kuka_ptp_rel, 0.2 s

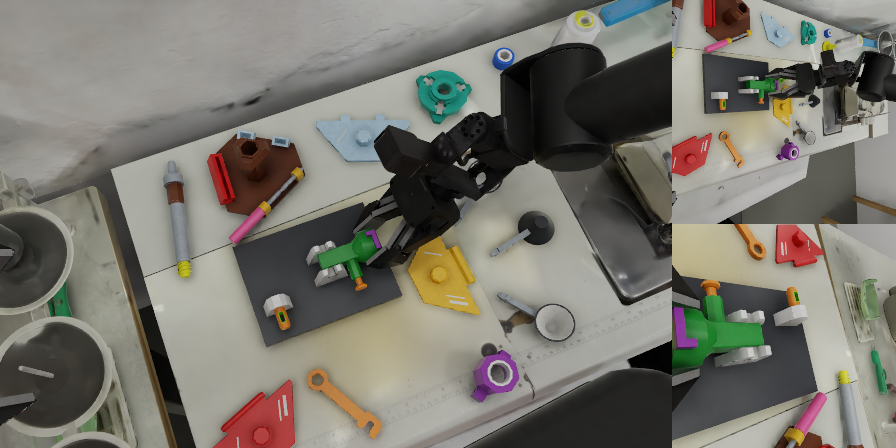R joints 87 -137 -37 -95 -72 -11 29, 359 -96 39, -11 75 -65, 97 -7 -24, 45. L joints 12 84 26 -130 48 31 -73, 318 225 336, -6 -71 -70, -100 8 0, 107. Camera 148 47 799, 32 -14 -94, -39 -92 0

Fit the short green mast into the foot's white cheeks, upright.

R: PTP_REL {A1 -6.80, A2 -2.53, A3 1.08, A4 -5.89, A5 -3.04, A6 10.78, A7 -4.25}
R: GRIP(0.0)
